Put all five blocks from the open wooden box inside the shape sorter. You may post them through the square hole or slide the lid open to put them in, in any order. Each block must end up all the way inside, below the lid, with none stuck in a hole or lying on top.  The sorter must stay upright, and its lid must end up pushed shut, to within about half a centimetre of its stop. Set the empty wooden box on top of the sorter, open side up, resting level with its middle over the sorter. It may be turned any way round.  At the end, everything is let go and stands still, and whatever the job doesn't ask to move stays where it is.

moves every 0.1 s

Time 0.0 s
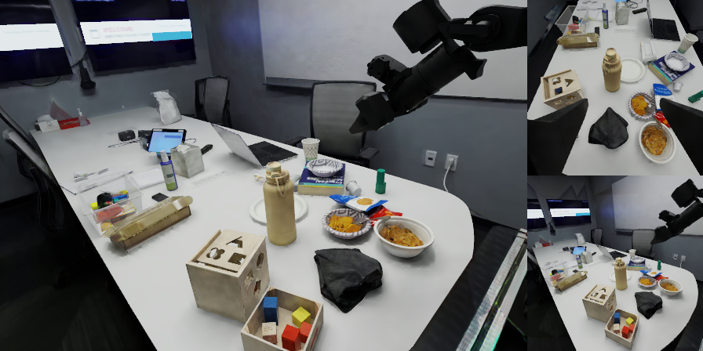C524 R547544398452566557575498566086

R497500501
R490501503499498499500
R480502505498497498500
R469504506497495498500
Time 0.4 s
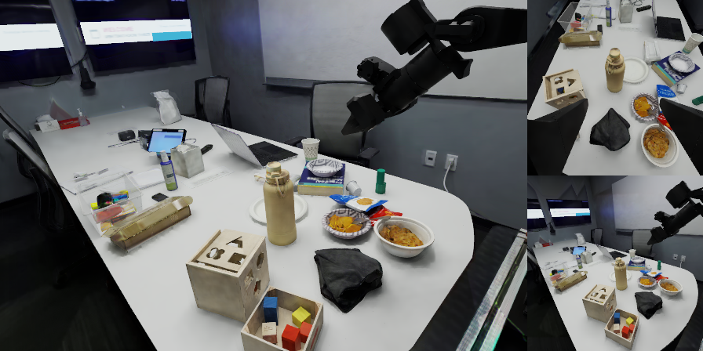C524 R542545399451569554573498569086

R459508507496494497500
R450512506495492496500
R442518504495491495500
R436523501495491495500
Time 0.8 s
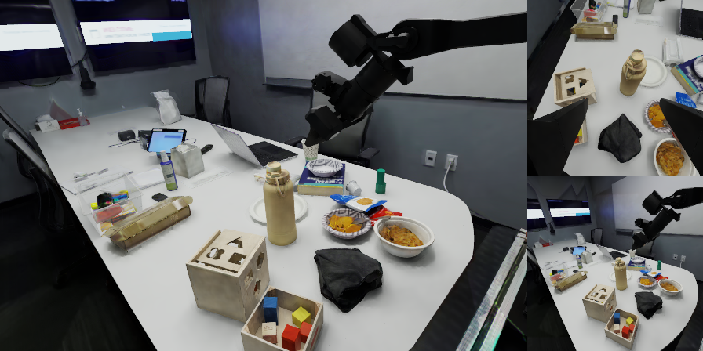C524 R521551401450575543564499577086

R432531496494491494500
R430537491494490493500
R431543485495490493500
R433547480496490494500
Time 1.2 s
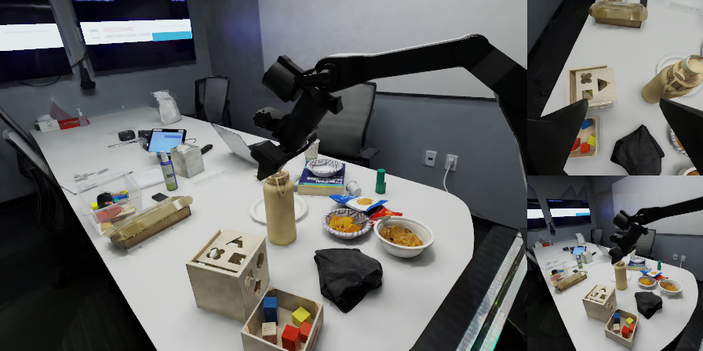C524 R493567396452582530553500585086

R438550475496491494500
R445551472496491494500
R453550471497492494500
R462545471498493495500
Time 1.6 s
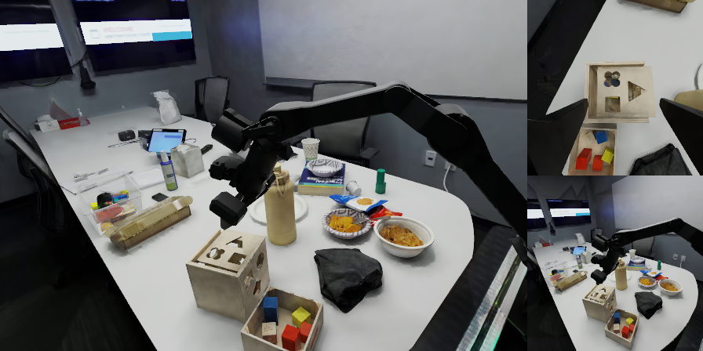C524 R473588384456588520542500591086

R471539475498495496500
R480529481499496496500
R488516489500498498500
R495506495
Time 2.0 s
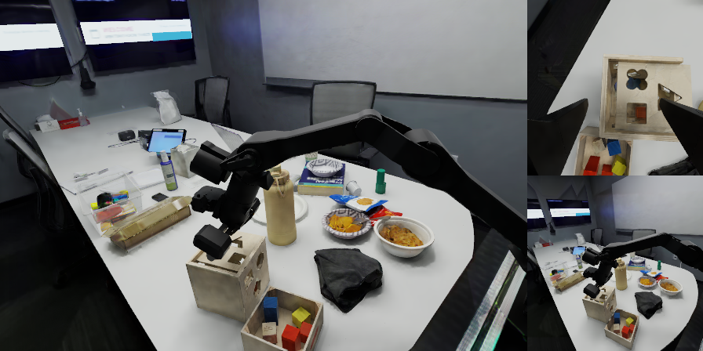C524 R466599377459590517537499593086

R499500500
hold
hold
hold
hold
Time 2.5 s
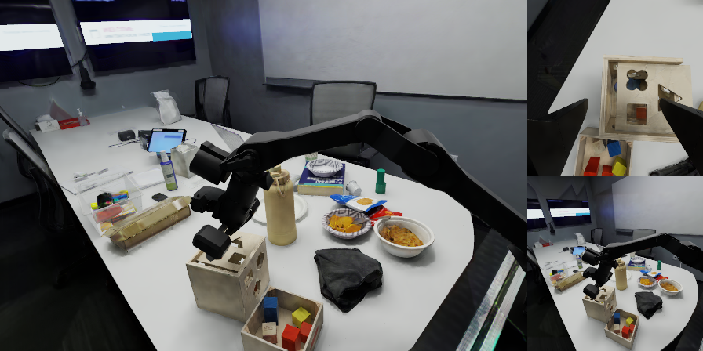C524 R466599377459590517538499593086

R499506501500500500460
R497511502500500500460
R496515502500500500460
R496516501500500500460
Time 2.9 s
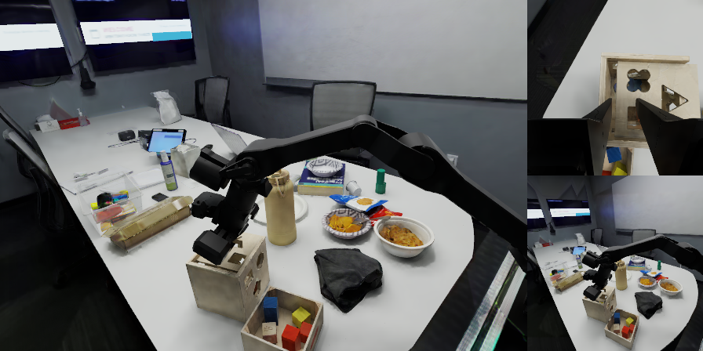C524 R465602377459590517538499593028

R496514502500500500472
R497515502500500500484
R497511502
R497511501
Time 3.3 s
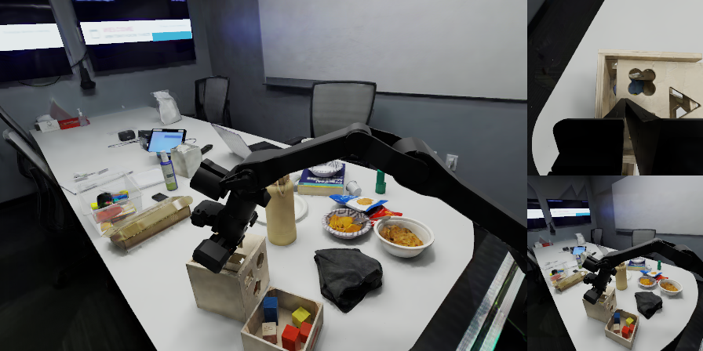C524 R463608378459589518538499592000

R497514501
R497511501
R502505506
R505502511
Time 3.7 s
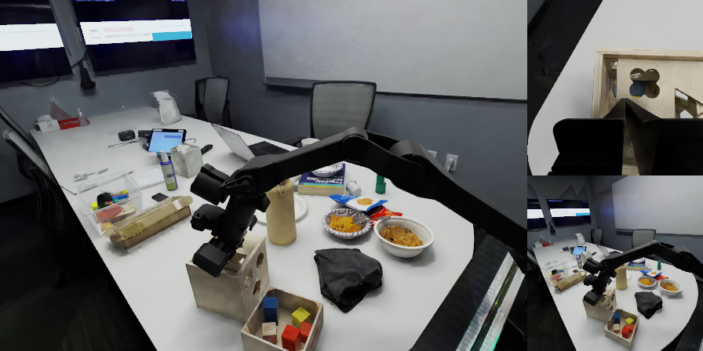C524 R463610379458589518538500592000

R507503514
R507502514
R507503513
R507502514
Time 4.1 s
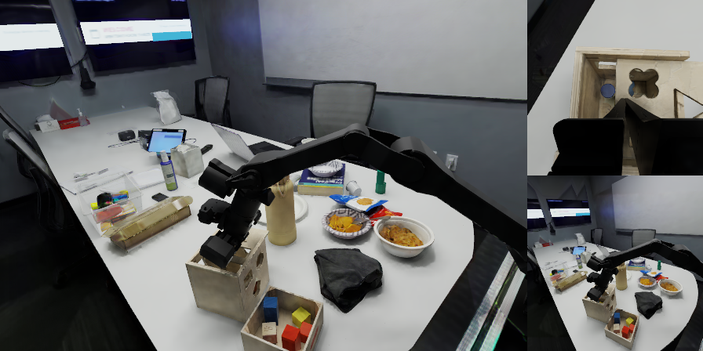C524 R465610385458589518538500592000

R508503513
R507503513
R505503509
R505503509
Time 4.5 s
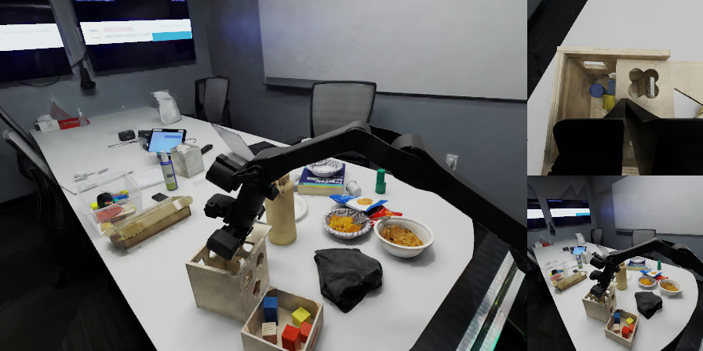C524 R467610390458589518538500592000

R506502511
R508503513
R508503514
R507503513
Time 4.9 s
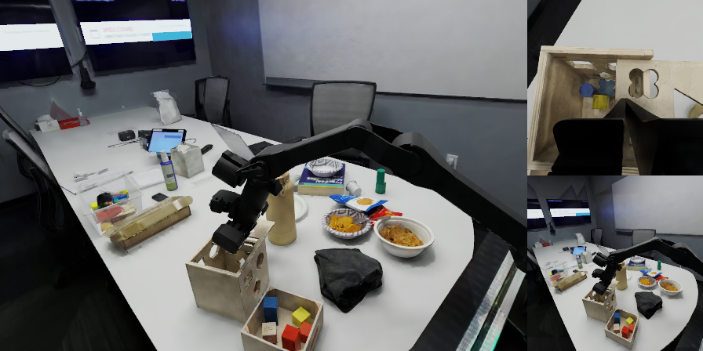C524 R470610395458589517538500592000

R507503513
R507502513
R507503513
R505502509
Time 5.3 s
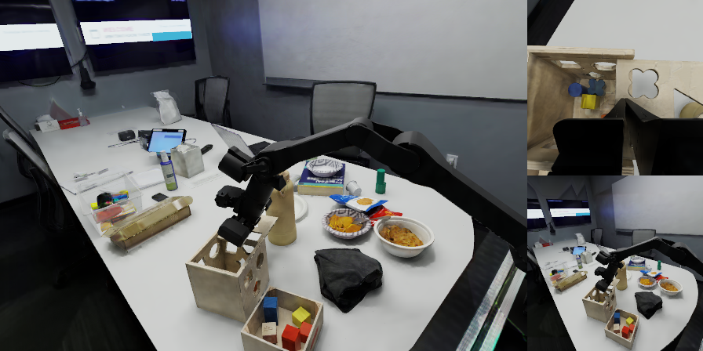C524 R472610400458589517538500592000

R504502506501500499500
R503487501
R504473498
R511463482500499500540
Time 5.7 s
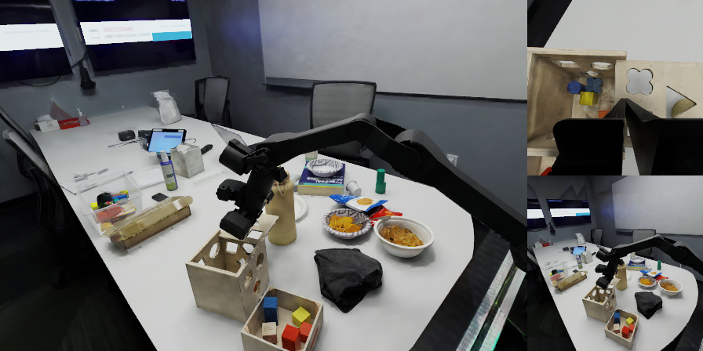C524 R474604400459590518539499592004

R519462467500499500540
R524466457499500500534
R525467457499500500512
R521473465
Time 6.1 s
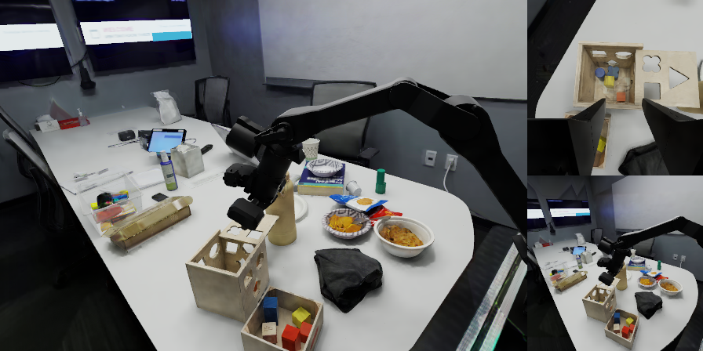C524 R483590384459589517538500593043

R516478473
R508489486
R503497496
hold
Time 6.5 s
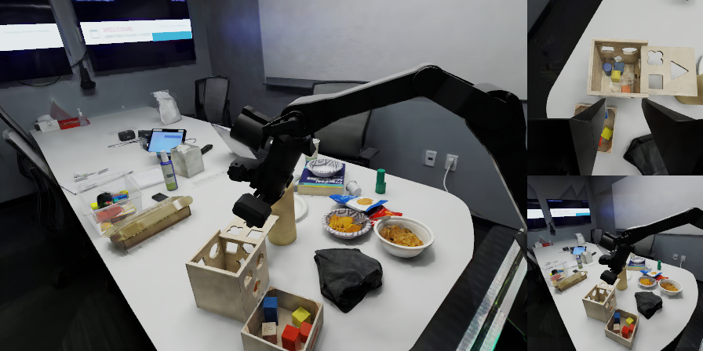C524 R486585380459589517538500593042

hold
hold
hold
R500505498
R499517494500498499500
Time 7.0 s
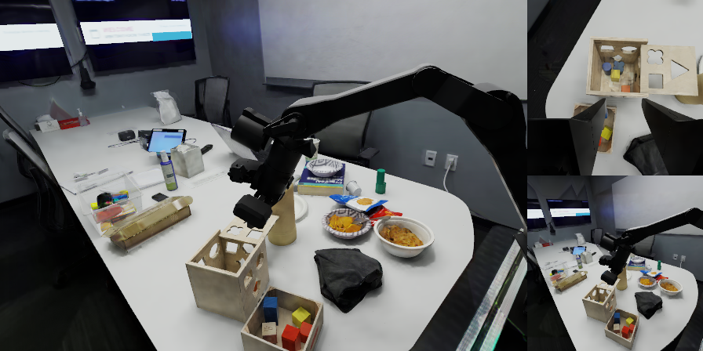C524 R486586380459590517538500593042

R500532488500495499500
R502545483500493499500
R506553478501492499500
R511554475501492499500
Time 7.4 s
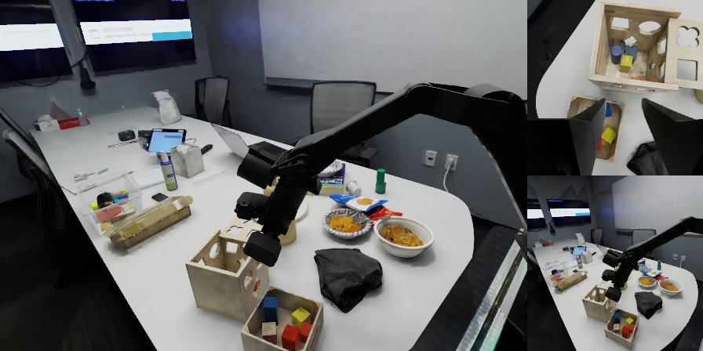C524 R488605372459590514529498596042

R516552475501492499500
R518543477501492500500
R517533481500494500500
R511519487500496500500
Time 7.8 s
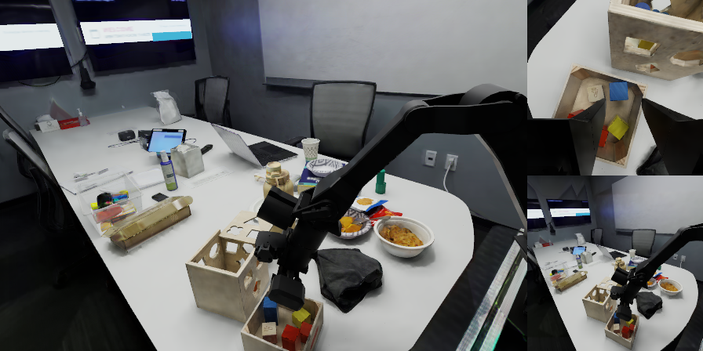C524 R495621363458590511520498598042

R504507495
hold
hold
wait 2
R496505500
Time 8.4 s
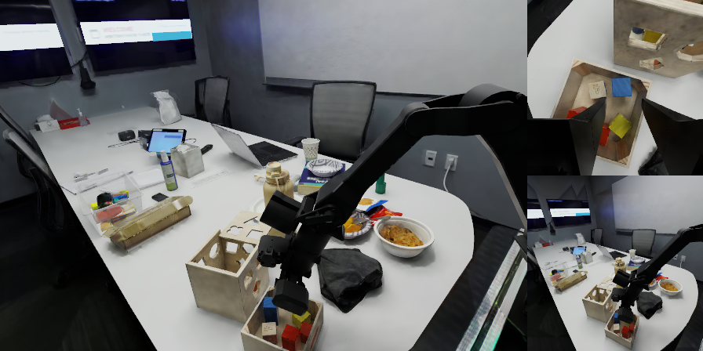C524 R496622363458590510519497598042

R493510500
R492512501
R492512501
R492512501
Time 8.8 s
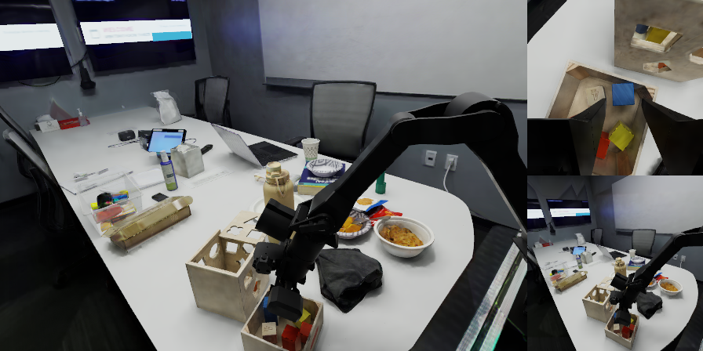C524 R493626363458590510518497598042

R493513501
R493513502
R495511502
R496508501500501500493
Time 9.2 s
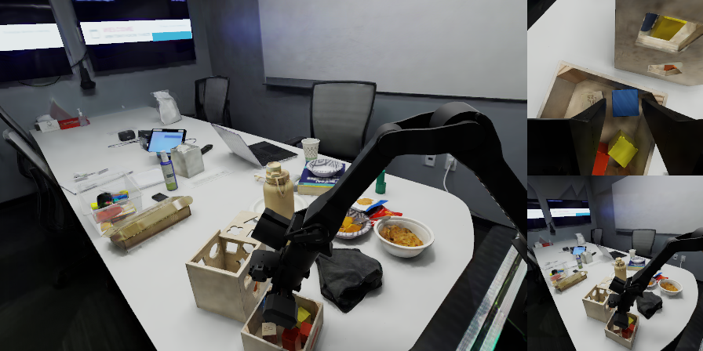C524 R490631363458590510518498598039

R497506500500501500493
R498503500500500500478
R499502500500500500482
R499500500500500500488
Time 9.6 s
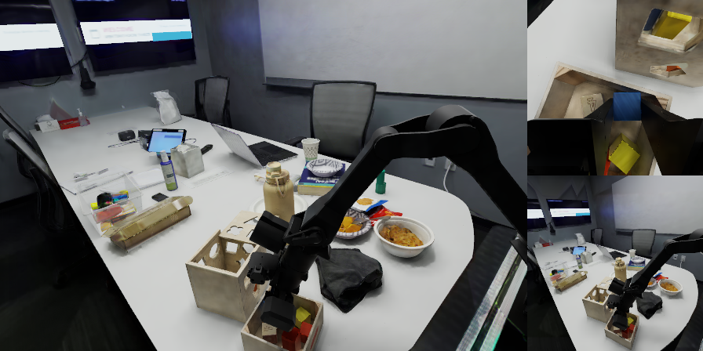C524 R490632363458590510519498598025

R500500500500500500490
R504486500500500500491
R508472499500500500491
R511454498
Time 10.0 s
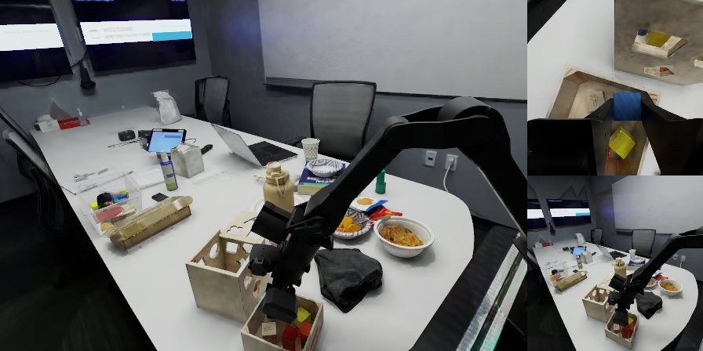C524 R491625363458590510519498598025

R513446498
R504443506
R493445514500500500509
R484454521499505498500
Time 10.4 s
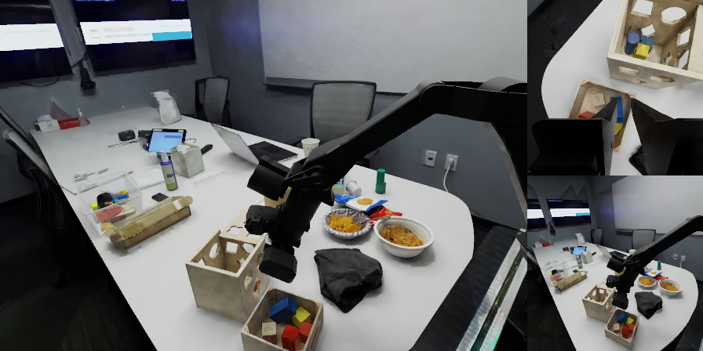C524 R491603367458590511520498598016

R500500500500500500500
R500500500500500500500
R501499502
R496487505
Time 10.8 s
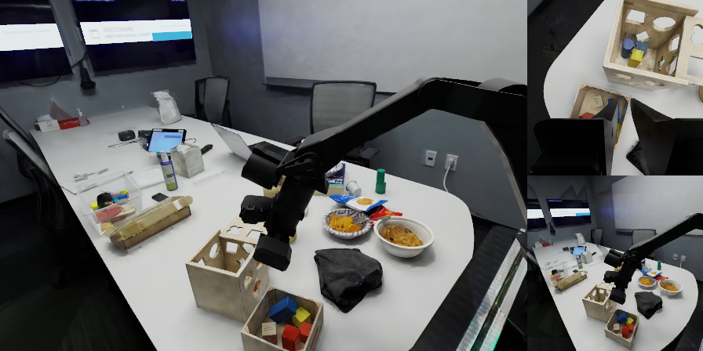C524 R490601368459591511521498598015

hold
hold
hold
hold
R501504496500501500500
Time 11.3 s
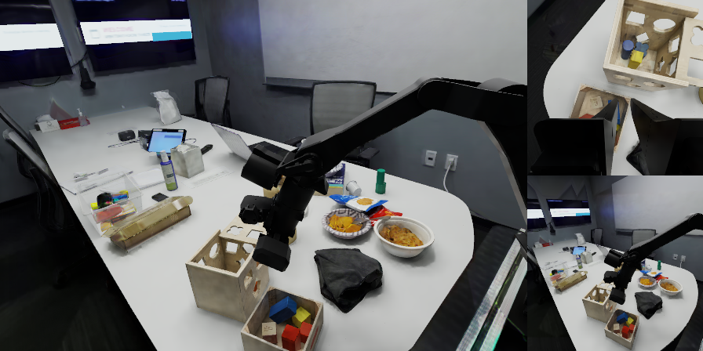C524 R490601368459591511521498598015

R503512485499504500500
R507523472499508500500
R512531462498511500500
R518534457498513501500
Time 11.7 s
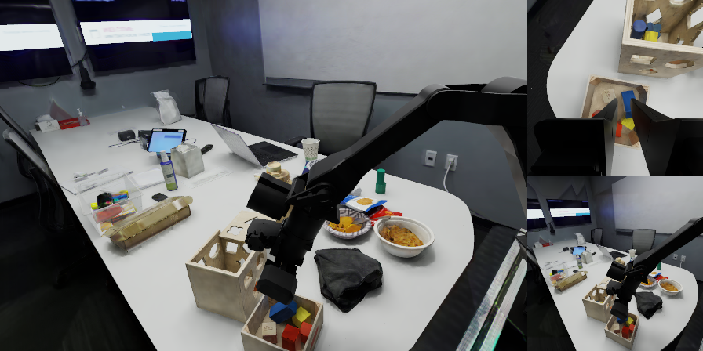C524 R493609358461591514530498595015

R523533458498513502500
R525530463499512503500
R523522472499510503500
R515513484500506503500
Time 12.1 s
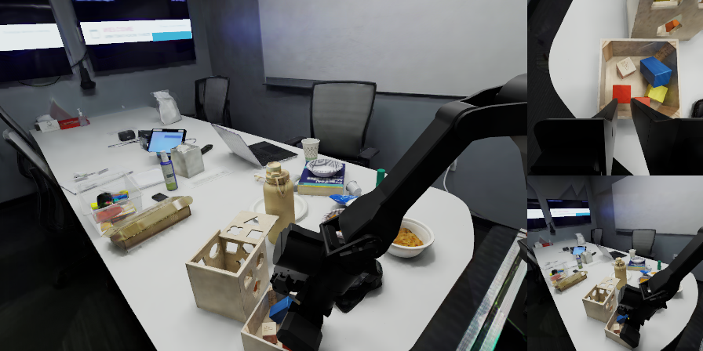C524 R504621343461590520546500589015

R506504494500503502500
hold
hold
hold
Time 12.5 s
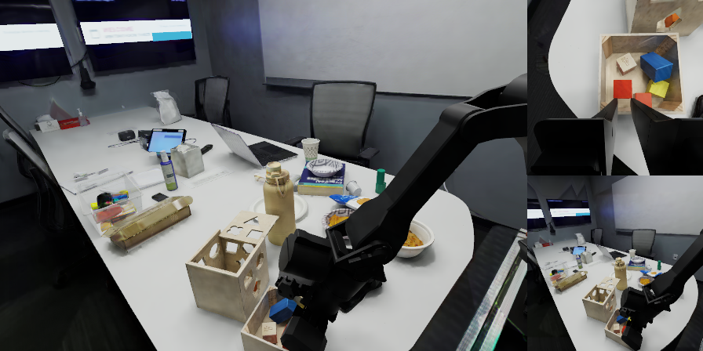C524 R505621342460589521548501588015

hold
R497505502500499500526
R495510504500499499526
R495510504500500499514
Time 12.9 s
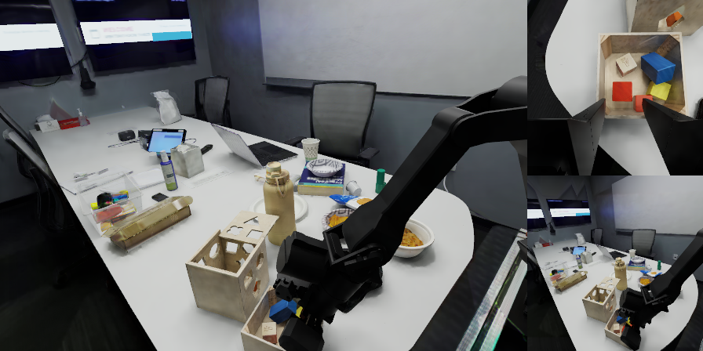C524 R504624343461590521547500588043

R494510502
R493511502
R493513503
R493513504
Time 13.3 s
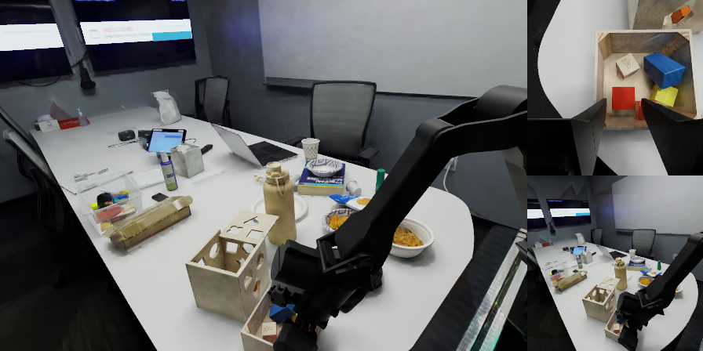C524 R502628344461590521548500588041

R494514503
R496509502
R498505501500499500494
R498503501500499500494
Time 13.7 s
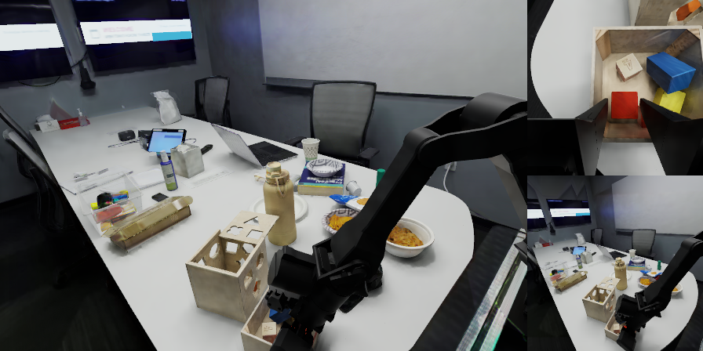C524 R500632345461590521547500588035

R498503500500500500477
R499502500500500500482
R499501500500500500488
R500501501500500500490
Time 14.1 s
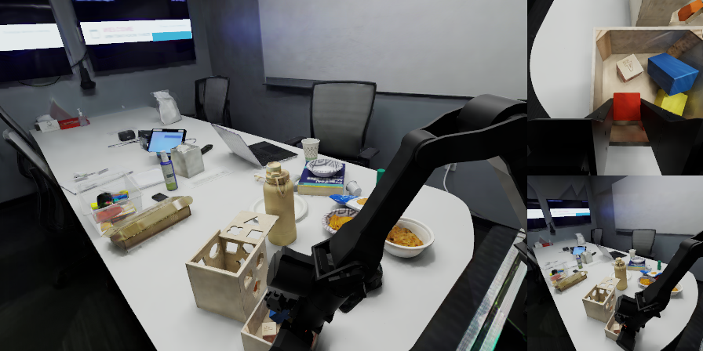C524 R499632345460589521547500588025

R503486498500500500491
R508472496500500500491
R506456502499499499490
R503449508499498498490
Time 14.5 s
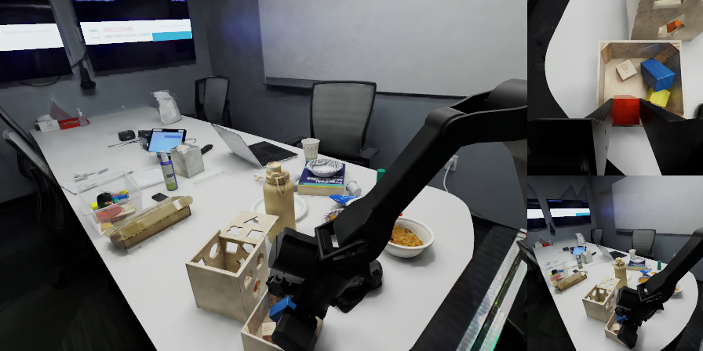C524 R501620345462590520546500589017

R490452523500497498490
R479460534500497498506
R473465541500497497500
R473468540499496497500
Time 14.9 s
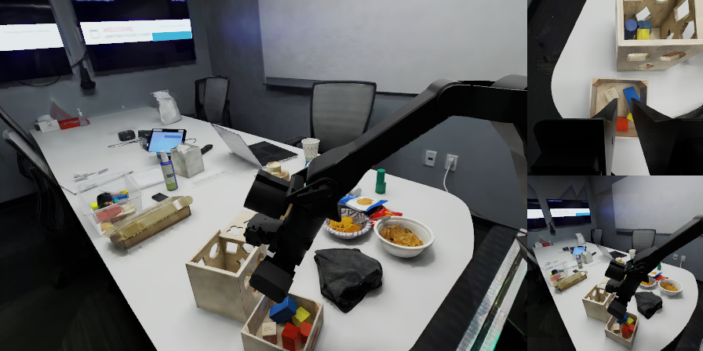C524 R492604358464591518543499590015

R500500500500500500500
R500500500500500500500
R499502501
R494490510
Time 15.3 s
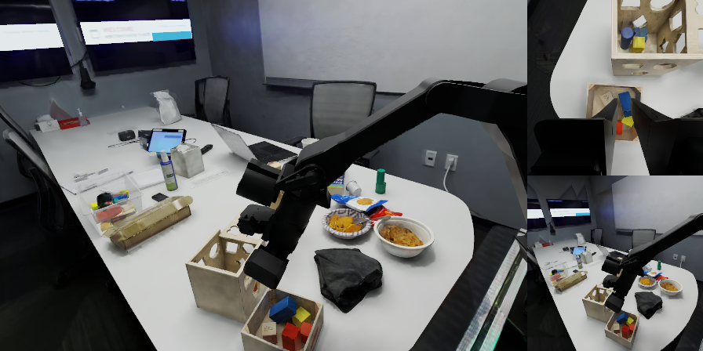C524 R491603361465592517541499591015

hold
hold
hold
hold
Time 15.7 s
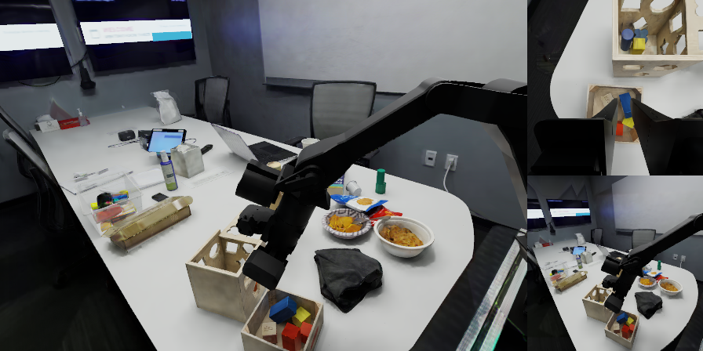C524 R491603360464592517542499591015

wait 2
R501503498
R504511491500501501500
R508521482
R513528475500502502500
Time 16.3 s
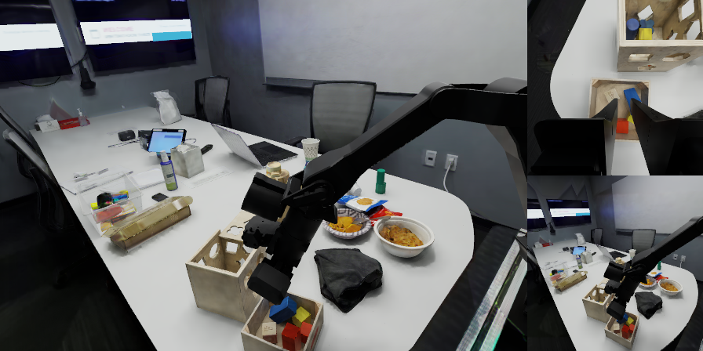C524 R494609355464592517542500591015

R518531473501503503500
R522531473501504503500
R522527476500503503500
R520521481500502502500
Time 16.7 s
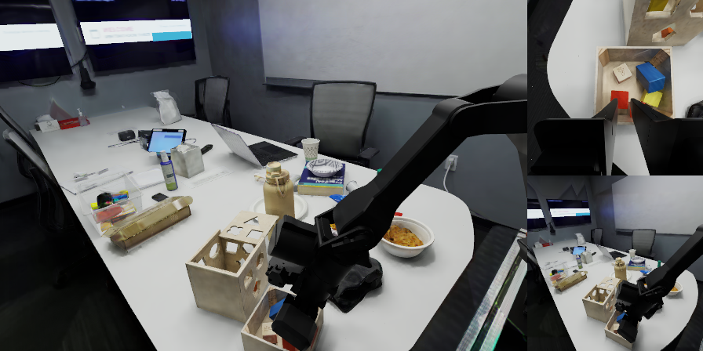C524 R503620345461590520546500589015

R513512488
R505504495
hold
hold
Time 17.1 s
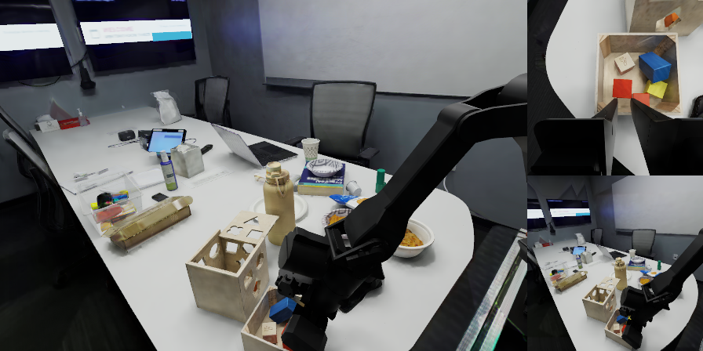C524 R505622343461590520546500589015

hold
hold
R498505501500501501527
R497509503500501501527
R497509502500501500516
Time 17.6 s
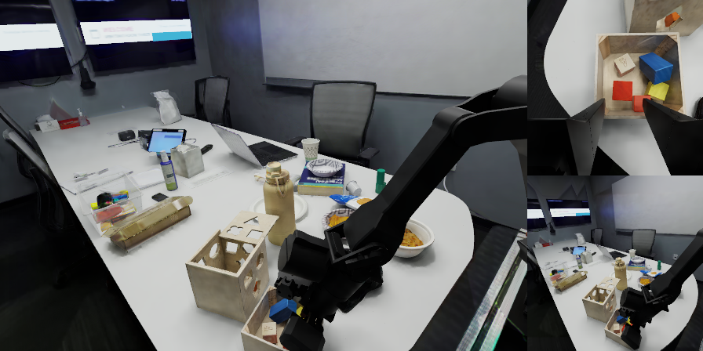C524 R504624344460589521548500588044

R497508502
R495508502
R495508502
R496507502
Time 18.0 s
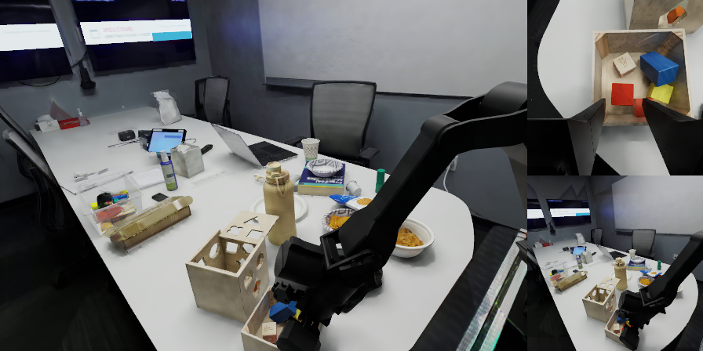C524 R503627345461589521548500588043

R497507501
R497506501
R497505501
R497504501
